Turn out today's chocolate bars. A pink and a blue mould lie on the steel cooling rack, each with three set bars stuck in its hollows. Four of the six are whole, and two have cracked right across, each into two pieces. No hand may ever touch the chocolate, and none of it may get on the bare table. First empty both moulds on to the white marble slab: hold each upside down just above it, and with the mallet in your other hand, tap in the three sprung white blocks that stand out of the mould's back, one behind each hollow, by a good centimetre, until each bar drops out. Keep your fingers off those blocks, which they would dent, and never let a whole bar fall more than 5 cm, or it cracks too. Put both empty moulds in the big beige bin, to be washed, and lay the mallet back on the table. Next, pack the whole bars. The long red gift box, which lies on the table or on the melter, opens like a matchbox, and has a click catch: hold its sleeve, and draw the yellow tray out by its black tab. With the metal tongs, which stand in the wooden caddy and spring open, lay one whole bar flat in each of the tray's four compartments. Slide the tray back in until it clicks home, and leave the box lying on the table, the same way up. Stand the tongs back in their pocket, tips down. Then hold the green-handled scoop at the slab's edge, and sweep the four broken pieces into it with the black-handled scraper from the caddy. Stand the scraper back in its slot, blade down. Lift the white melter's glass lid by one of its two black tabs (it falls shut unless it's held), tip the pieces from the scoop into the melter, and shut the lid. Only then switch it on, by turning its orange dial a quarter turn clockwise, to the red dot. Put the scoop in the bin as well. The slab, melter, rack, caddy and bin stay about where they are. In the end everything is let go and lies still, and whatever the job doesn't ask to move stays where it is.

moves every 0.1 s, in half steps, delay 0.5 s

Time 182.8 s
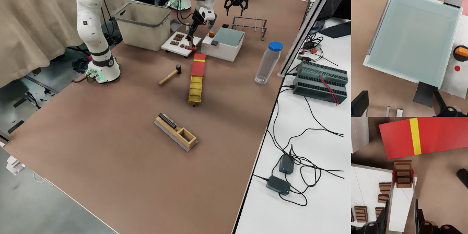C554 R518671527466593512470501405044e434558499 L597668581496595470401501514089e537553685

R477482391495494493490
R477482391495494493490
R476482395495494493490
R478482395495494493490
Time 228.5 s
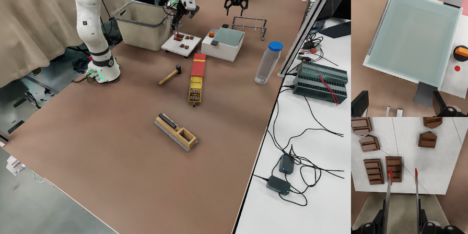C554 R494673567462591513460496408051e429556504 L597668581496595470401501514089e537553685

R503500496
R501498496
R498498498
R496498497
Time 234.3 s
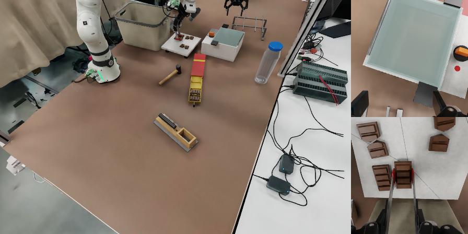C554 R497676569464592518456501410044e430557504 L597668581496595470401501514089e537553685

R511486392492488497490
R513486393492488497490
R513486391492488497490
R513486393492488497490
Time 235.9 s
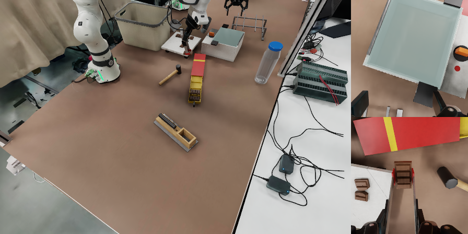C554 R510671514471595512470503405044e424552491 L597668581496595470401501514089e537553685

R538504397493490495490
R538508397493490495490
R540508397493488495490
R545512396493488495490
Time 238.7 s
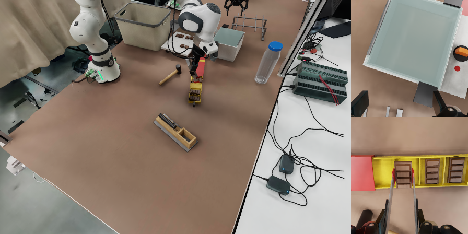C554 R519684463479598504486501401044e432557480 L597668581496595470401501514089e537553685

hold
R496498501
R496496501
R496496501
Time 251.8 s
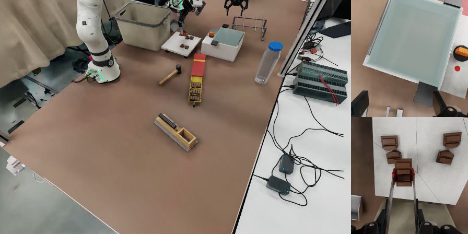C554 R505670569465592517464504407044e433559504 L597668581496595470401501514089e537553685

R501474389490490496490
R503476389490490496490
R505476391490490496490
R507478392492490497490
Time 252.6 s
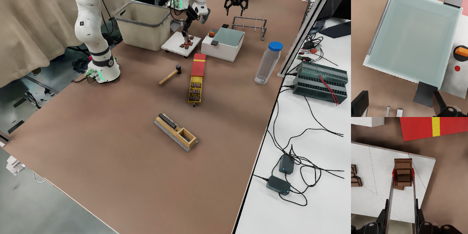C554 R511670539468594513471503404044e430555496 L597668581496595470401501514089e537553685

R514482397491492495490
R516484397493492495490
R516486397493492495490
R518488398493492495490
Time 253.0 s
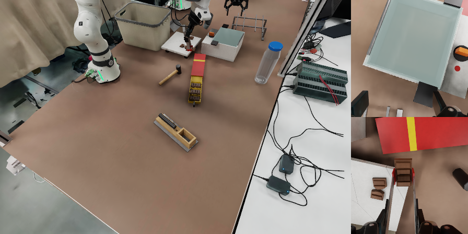C554 R514671524469595512474503403044e429554493 L597668581496595470401501514089e537553685

R518492398493490495490
R518494400493490495490
R519498402493490495490
R519506404493492495490
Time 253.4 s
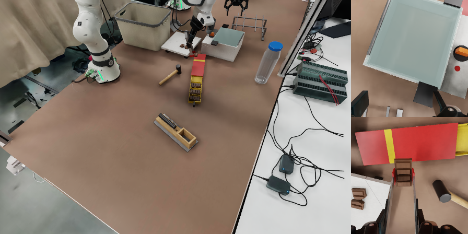C554 R517672510471595510477503403044e429554490 L597668581496595470401501514089e537553685

R516512409492492497490
R513514419492492497490
R511510433492492497490
R506510448492494499490
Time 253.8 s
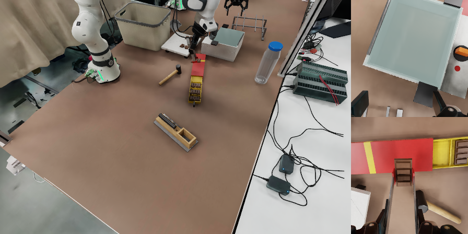C554 R519673497474596509480503402044e429554487 L597668581496595470401501514089e537553685

R502508462492494499490
R501506470494494499490
R500504474494494499490
R500502476494496499490
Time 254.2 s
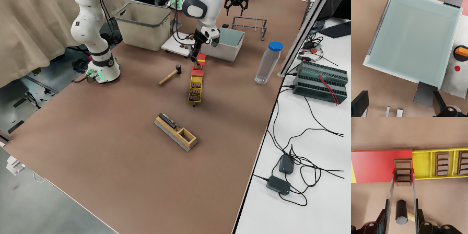C554 R521677483477597507483503402044e431556484 L597668581496595470401501514089e537553685

R500500476492496501490
R500500476492496501490
R500500476494496501490
R499496480494496499490
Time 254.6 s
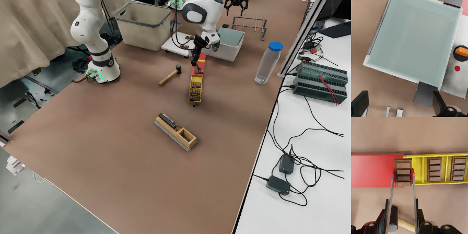C554 R522680479478597506484503401044e432556483 L597668581496595470401501514089e537553685

R501490482494498501490
R500486486494498501490
R502484488494498501490
R502484488494498501490
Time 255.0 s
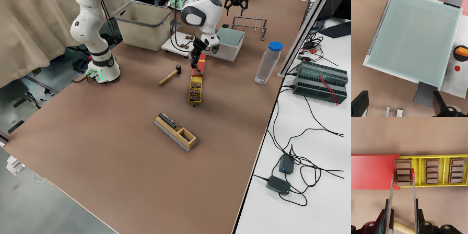C554 R521683477478597506485502401044e433557483 L597668581496595470401501514089e537553685

R502484488494498501490
R504484490
R503484494
R503484496
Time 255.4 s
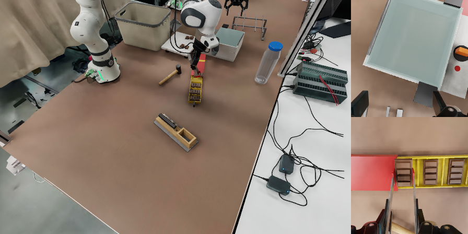C554 R521684476478597506485503401044e433557482 L597668581496595470401501514089e537553685

R498488500
R496492501
R493496503
R495498503
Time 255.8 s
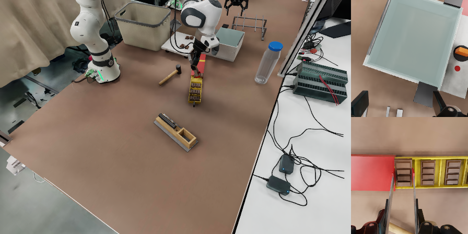C554 R521684475479598504487501401044e433557482 L597668581496595470401501514089e537553685

hold
hold
hold
hold
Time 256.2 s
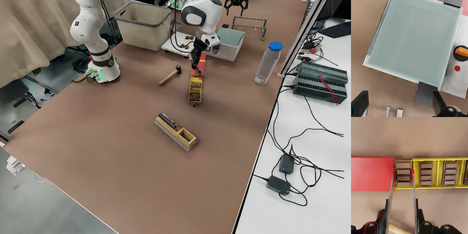C554 R522682474479598503487500401044e433557482 L597668581496595470401501514089e537553685

hold
R497508504500498498490
R495514503499498496490
R491520503
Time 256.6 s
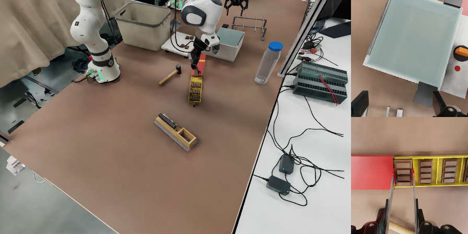C554 R521682474478598503486500401044e433557482 L597668581496595470401501514089e537553685

R490526502
R490530502
R492532501501500494490
R494532501501500494490
R496532501501500494490
R496530501501500494490
R498530500501500494490
R500526500501500494490
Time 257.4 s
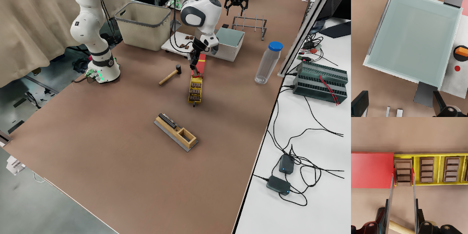C554 R520684475477597502487499401044e433557483 L597668581496595470401501514089e537553685

R500524500501500494490
R502522500
R504520501
R504518499501500494514
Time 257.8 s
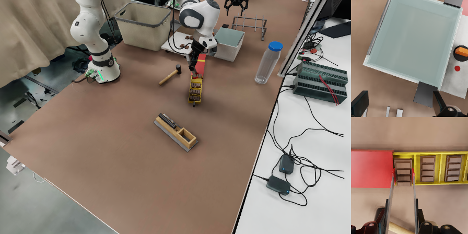C554 R518686475477597502487499401044e433557483 L597668581496595470401501514089e537553685

R504516499501500494505
R504516499501500494505
R504516499
R502516500
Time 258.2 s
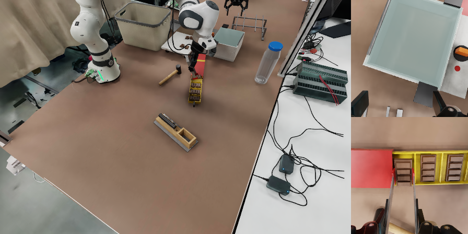C554 R518687475477597502487499401044e433557483 L597668581496595470401501514089e537553685

R500510500
R500506500
hold
hold
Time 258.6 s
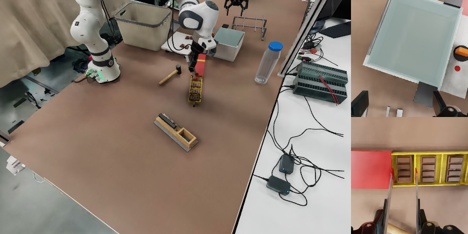C554 R518688475478598502487499401049e433557483 L597668581496595470401501514089e537553685

hold
R506484501
R512472500
R517448497
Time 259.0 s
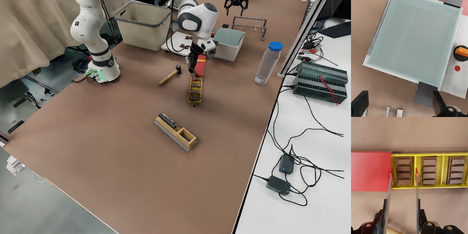C554 R518690475480598502487500401050e433557483 L597668581496595470401501514089e537553685

R522426491
R508408473
R497396457
R485392443
R480392434
R481420453
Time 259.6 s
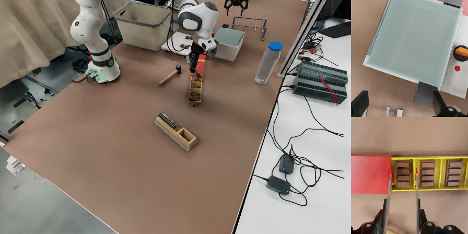C554 R520688474481598502487500401050e432557482 L597668581496595470401501514089e537553685

R484448473501496506500
R487474492501496506500
R490488502501496506500
R491490503499496506500
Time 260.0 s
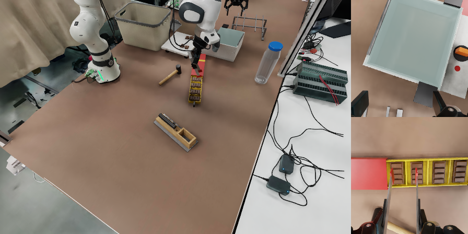C554 R522675468482598502486500401050e428554481 L597668581496595470401501514089e537553685

R491490503499496506500
R496490501
R500492498
R501494496
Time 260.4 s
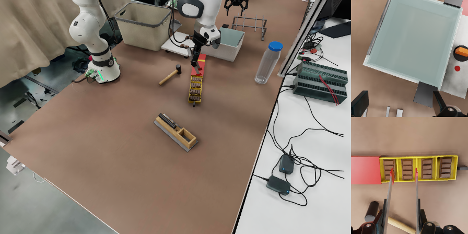C554 R520668463482598503485500401050e425552481 L597668581496595470401501514089e537553685

R501498494
R501500496
hold
hold
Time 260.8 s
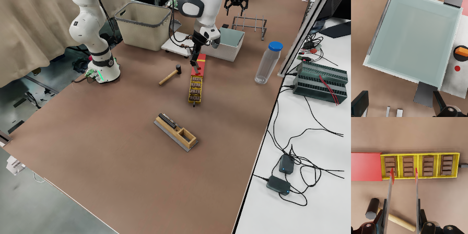C554 R519667464480598503487500401050e425552481 L597668581496595470401501514089e537553685

hold
hold
R497502469500494502500
R493502440499486506500
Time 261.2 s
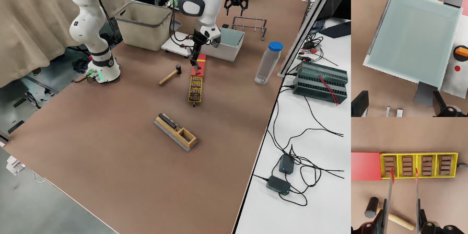C554 R519667464480598502487499401050e425552481 L597668581496595470401501514089e537553685

R491502416499482508500
R493504404498480510500
R493504400498478510500
R495506404500476510500
R494506406500476512500
R497506404500476512500
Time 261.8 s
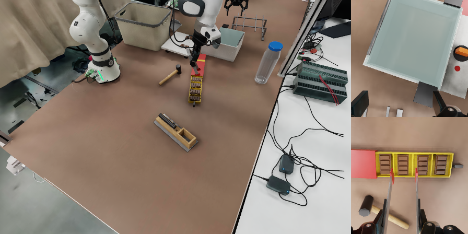C554 R518666459478598500491498400050e425552480 L597668581496595470401501514089e537553685

R496506406498476512500
R499506405498476510500
R497506404498476510500
R496504406500476510500
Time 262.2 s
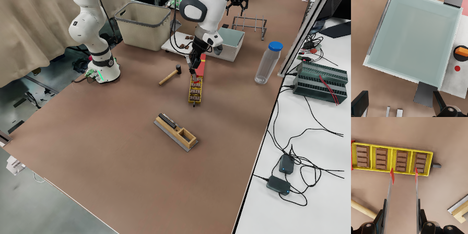C554 R516666444473596496503497400050e428554477 L597668581496595470401501514089e537553685

R497504404500476510500
R497504404500476510500
R497504404500476510500
R497504404500476510500
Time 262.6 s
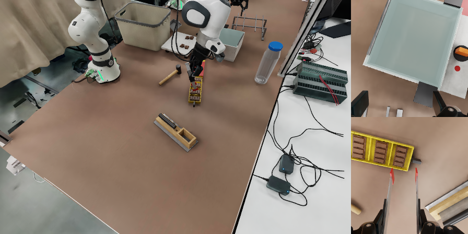C554 R514666430469594490515495401050e431557474 L597668581496595470401501514089e537553685

R497504404500476510500
R499504405500476510500
R499504405500476510500
R499506405500476510500
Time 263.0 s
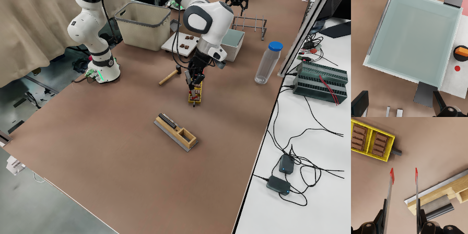C554 R512666415465592485528495404050e434560470 L597668581496595470401501514089e537553685

R499506405500476510500
R497510404500476510500
R497512402500476510500
R499514403498476510500
